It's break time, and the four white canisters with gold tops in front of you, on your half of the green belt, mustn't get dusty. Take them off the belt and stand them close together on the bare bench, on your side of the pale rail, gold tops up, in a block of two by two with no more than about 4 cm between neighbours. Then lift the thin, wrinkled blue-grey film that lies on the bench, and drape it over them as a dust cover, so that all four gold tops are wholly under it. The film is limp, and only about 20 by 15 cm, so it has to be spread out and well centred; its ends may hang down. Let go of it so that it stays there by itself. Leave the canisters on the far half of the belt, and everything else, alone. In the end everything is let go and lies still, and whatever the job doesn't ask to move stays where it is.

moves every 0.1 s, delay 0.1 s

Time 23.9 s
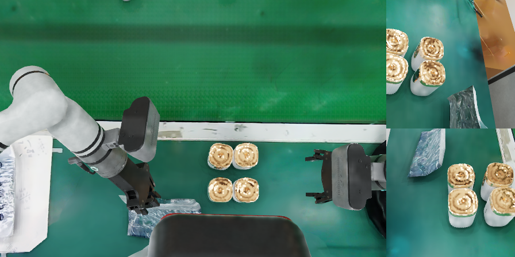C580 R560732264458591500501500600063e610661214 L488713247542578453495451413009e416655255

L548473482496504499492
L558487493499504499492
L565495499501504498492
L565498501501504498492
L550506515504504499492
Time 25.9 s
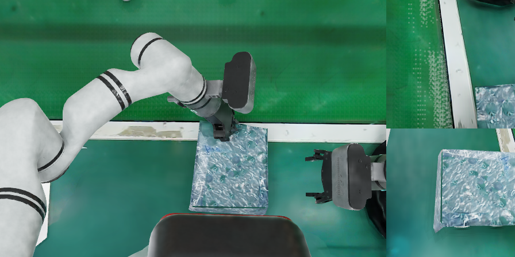C580 R560732264458591500501500600063e610661214 L523741290541590484489488401009e451655269

hold
L498500502
L498500502
L499500501
L499500501
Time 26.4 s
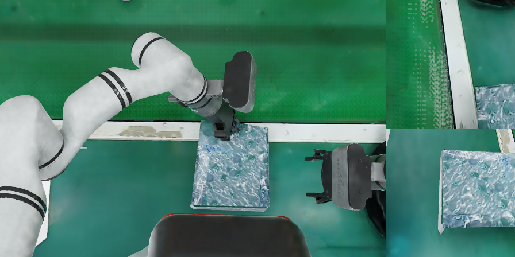C580 R560732264458591500501500600063e610661214 L524740290541590484489488401009e451654270

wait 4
L500500500500500500520
L500500500500500500520
L500500500500500500516
hold
hold
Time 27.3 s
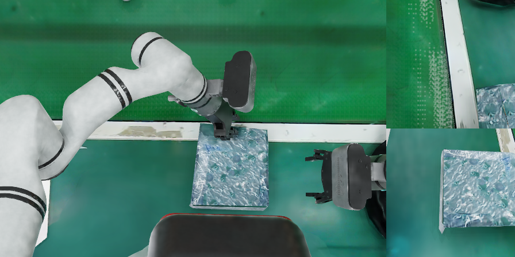C580 R560732264458591500501500600063e610661214 L524740290541590484489488401026e451654270

hold
hold
L500487501
L499475502
L482471502501501500537
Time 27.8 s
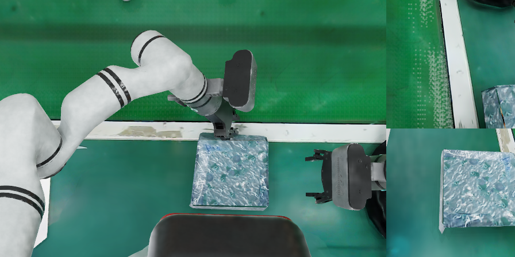C580 R560732264458591500501500600063e610661214 L524735290541590484489488401026e447652270

L463475501501500500537
L450482501500499501527
L449486501500499501509
L459490500
L468493500
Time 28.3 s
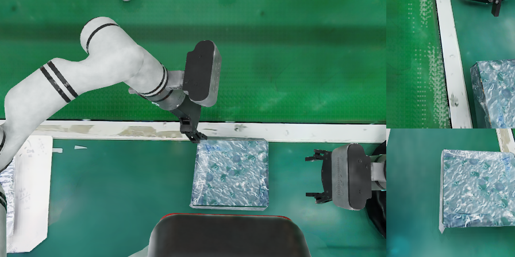C580 R560732264458591500501500600063e610661214 L503725291540590485488489401063e432649270

L484496499
L494499500
hold
hold
hold
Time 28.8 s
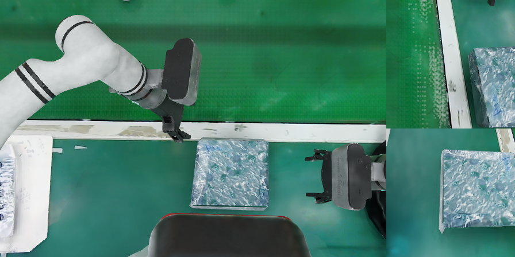C580 R560732264458591500501500600063e610661214 L500725291540590485488489401063e427648269

hold
hold
hold
hold
hold
